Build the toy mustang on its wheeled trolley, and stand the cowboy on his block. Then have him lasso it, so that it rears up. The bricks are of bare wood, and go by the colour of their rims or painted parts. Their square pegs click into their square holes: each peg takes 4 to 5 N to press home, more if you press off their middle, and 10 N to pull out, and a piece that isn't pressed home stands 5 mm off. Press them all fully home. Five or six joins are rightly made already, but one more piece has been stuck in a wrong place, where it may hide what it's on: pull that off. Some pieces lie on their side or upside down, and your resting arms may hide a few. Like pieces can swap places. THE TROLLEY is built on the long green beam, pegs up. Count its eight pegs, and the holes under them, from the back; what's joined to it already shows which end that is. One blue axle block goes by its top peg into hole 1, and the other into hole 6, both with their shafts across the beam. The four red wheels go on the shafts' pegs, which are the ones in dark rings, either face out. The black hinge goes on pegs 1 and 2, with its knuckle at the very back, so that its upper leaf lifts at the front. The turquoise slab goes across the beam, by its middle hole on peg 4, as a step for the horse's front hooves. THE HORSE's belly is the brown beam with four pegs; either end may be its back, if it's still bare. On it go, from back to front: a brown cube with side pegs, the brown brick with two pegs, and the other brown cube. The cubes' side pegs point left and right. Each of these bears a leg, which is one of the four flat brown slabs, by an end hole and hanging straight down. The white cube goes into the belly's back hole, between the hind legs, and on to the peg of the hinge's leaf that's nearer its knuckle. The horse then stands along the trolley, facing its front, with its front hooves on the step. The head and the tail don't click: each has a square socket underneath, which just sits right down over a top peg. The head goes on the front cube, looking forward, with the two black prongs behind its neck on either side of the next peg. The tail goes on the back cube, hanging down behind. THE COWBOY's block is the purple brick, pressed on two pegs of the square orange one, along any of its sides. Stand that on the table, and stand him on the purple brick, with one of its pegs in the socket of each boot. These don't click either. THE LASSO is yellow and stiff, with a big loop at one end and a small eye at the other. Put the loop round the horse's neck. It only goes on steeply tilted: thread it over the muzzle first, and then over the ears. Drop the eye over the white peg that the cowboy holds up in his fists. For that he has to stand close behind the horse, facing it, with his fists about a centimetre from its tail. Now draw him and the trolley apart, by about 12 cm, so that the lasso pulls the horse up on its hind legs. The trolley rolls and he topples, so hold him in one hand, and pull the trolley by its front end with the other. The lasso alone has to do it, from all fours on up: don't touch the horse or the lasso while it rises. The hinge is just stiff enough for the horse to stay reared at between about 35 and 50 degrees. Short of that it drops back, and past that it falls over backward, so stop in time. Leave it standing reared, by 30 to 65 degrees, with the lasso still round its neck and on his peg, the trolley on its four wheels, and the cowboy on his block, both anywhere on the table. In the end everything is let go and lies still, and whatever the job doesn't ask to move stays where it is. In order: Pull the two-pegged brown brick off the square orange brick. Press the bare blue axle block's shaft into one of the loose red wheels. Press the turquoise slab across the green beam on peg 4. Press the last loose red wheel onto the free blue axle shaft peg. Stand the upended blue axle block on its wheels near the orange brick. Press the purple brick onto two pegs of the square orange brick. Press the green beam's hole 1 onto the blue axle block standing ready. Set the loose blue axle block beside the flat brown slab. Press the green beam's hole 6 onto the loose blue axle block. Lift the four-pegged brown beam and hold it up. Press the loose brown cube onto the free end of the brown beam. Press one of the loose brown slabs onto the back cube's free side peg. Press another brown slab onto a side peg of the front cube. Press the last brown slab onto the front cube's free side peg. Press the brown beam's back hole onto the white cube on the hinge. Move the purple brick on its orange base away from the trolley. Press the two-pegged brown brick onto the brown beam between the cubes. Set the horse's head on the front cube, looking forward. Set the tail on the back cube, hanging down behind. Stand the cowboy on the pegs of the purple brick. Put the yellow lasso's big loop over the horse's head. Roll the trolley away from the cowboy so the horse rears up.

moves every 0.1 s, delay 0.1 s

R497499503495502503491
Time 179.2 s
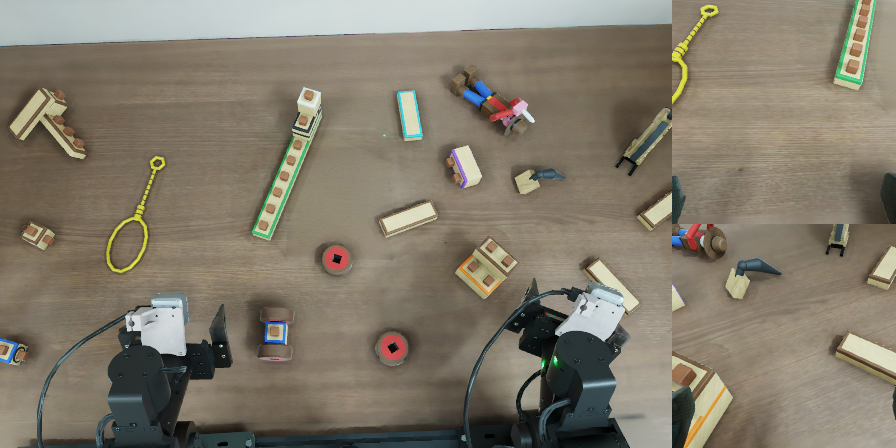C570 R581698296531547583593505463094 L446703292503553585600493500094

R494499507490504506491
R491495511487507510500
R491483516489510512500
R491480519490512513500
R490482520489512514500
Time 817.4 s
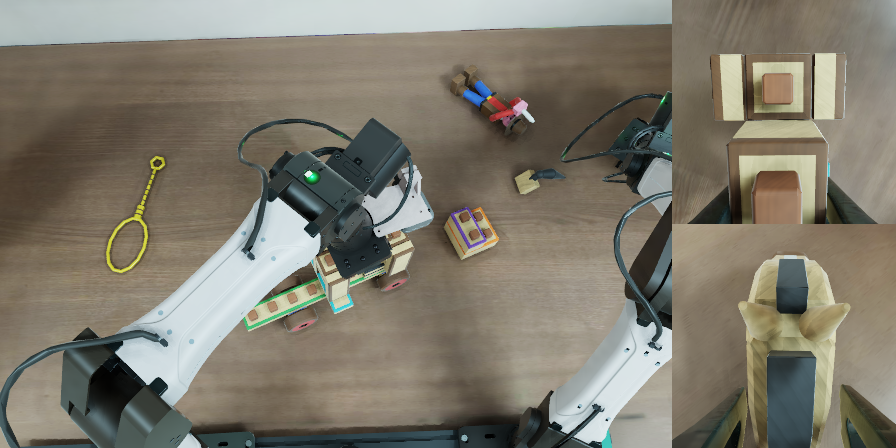C570 R634718368544571555578501437042 L508681310525596512542500409031

L498500499
L498499499
L498499499
L498499499
L498499499
L498499499
L498499499
L499498499
L499497499
L500497500
L500497500
L500497500
L500497500
L499497500
L499497500
L500497499
L500498499
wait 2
R500500500500499500460
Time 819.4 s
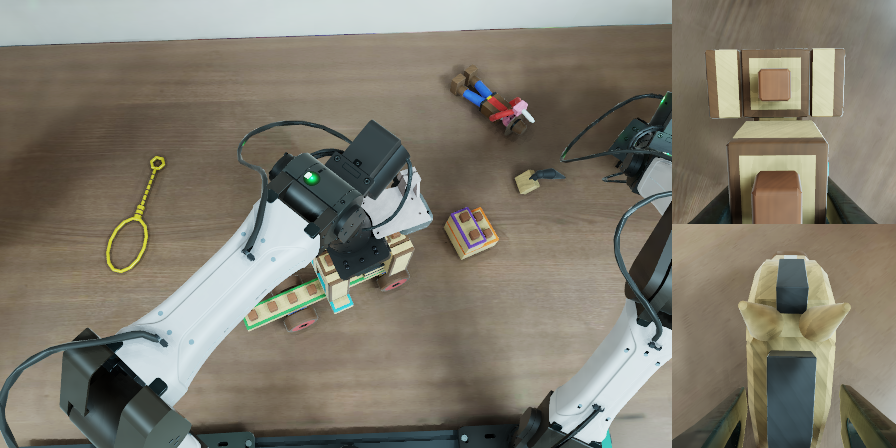C570 R634718368544571555578501437042 L508682310525596511541500409031

R500500500500499500460
R500500500500499500477
R500500500500499500477
R499500500500499500477
hold
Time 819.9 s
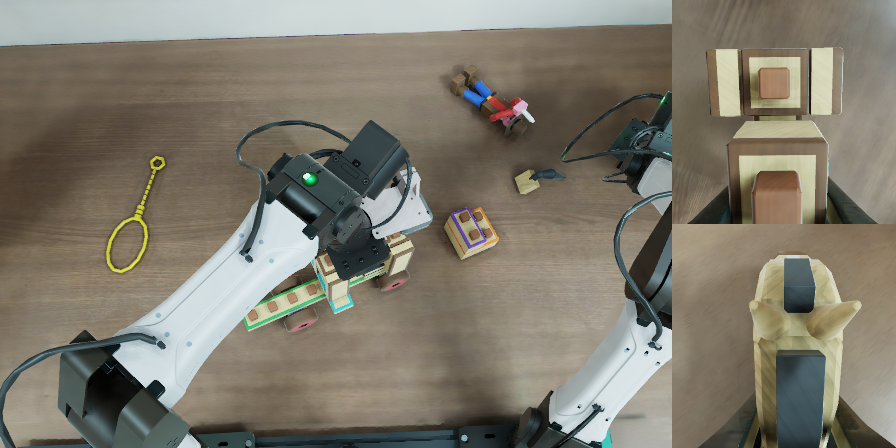C570 R634718369544571555578501437024 L508682310525596512541500409031

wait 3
L500503501499500501490
L501506501498500502490
L501508501498500502490
L501511501497500503490
L501514502496500504490
L501516502496500504490
L501515502496500504490
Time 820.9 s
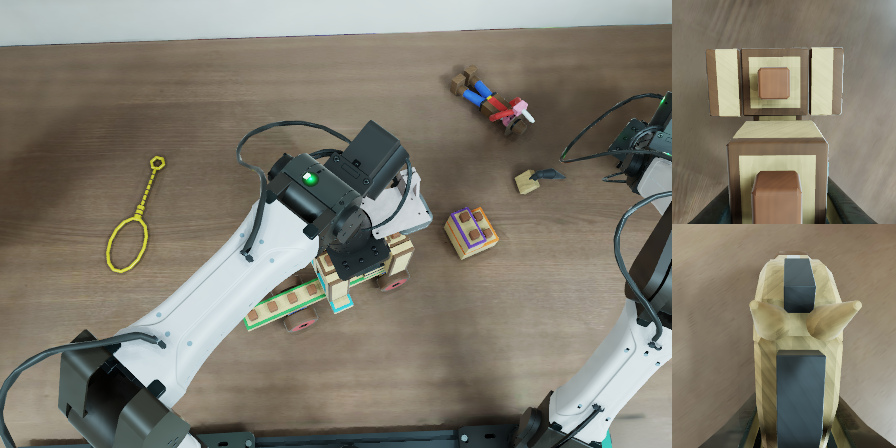C570 R633718369543571556578501438024 L508682310525596511541500409031

L501512502497500503490
L501511502497500503490
L501511502497500503490
L501511502497500503490
L501510502497500503490
L501510502497500503490
L501507502
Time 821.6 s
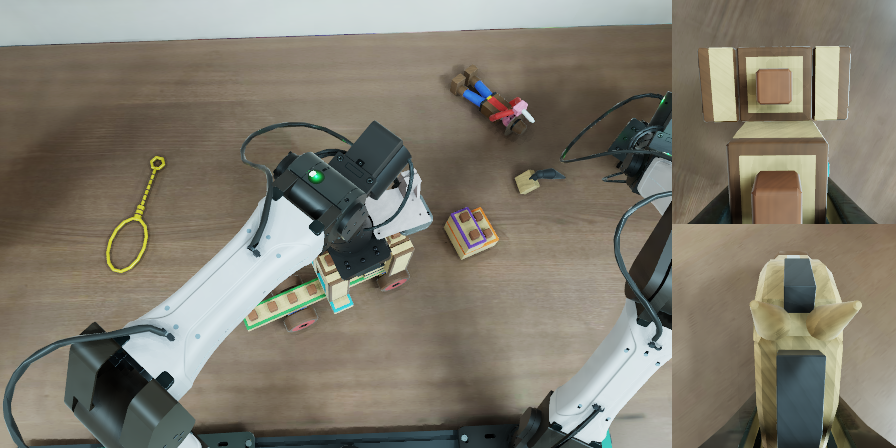C570 R633718369543571556578501438024 L508685310523597509541499409031

L501504502
L501503502
L501503502
L501503502
L501503502
L501503502
L501502502
L501499502
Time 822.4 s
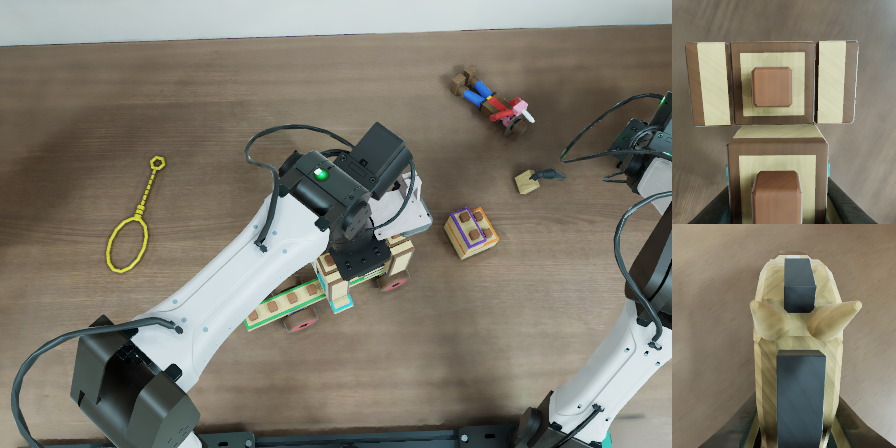C570 R633718369543571556578501438024 L508686310522597507541498409031

L501497502
L501497502
L501497502
L501497502
L501497502
L501498501
hold
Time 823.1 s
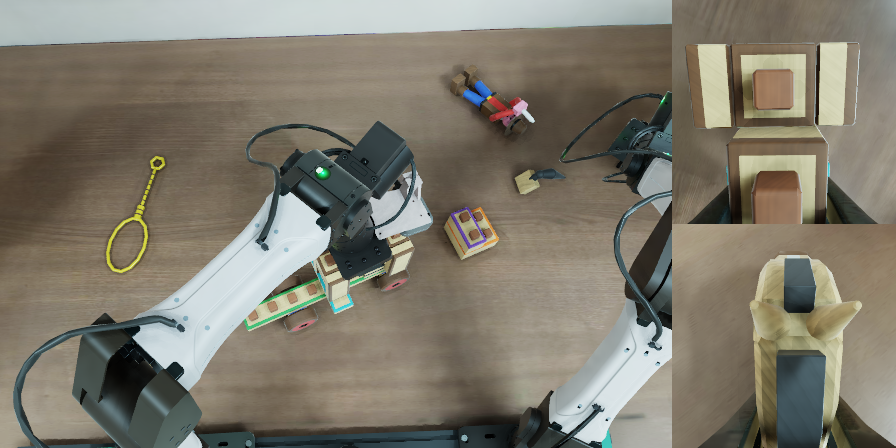C570 R633718369543571556578501438024 L508686310522597507541498409031

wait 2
L499501501503499498490
L498504501505499496490
L497504499504499497490
L493501493
L494498494
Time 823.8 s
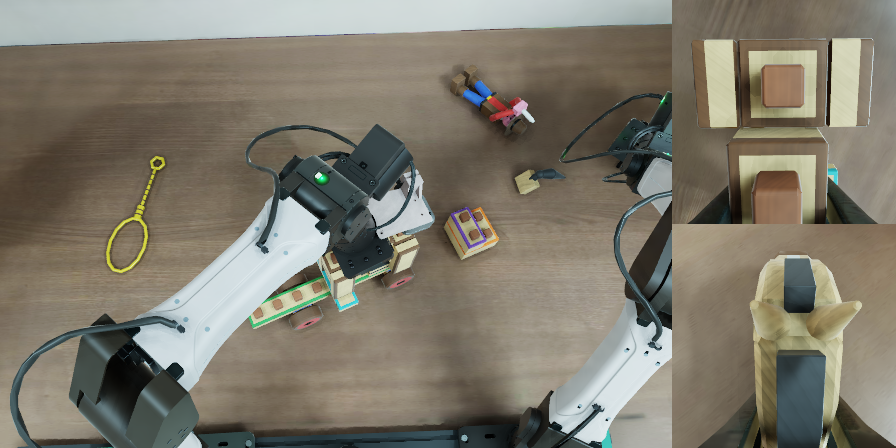C570 R633718369543571556578501438024 L509687311525596511541500409031

L494498494
L494498494
L494498494
L494497495
L494498495
L496498496
L496499496
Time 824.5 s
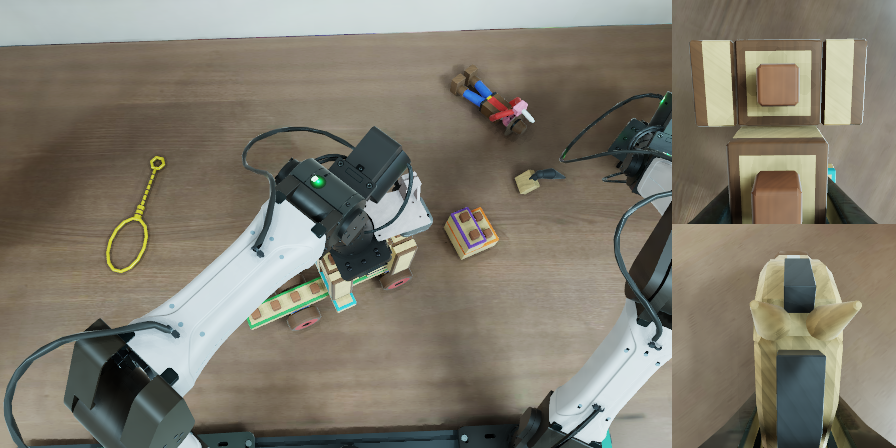C570 R633718369543571556578501438024 L509687311525596511541500409031

L496500496
L496500497
L496500497
L497499497
L497500497
L497499497
L497499497
L497499497
L496499497
L496499497
L497499497
L498500498
L498500498
L497500498
L497500498
R500488500 L498503498
R500478500 L498505498499500501490
